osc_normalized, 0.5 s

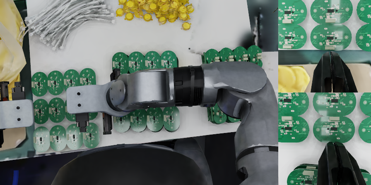R 182 74 15, -2 42 -91, 100 2 -1, 0. L 178 220 15, 12 -42 -90, -99 -3 -12, 0. Camera 100 -2 726, 15 -1 -99, -6 -100 0

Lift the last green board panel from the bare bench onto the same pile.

[-0.001, 0.020, 0.027, -0.003, 0.002, -0.001, 1.00, 0.003, -0.016, 0.023, 0.011, -0.002, 0.007, 1.00]
